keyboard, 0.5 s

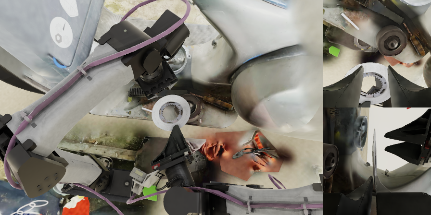R 3 571 159, -36 11 93, -16 -99 6, 4. L -33 546 272, 0 94 33, 87 -17 47, 38. Camera 736, -5 93 37, 100 6 0

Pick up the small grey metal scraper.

R> d11 f12 s16 e2 j3 x4 L> a26 f46 w7 k7 q13 l2 x6
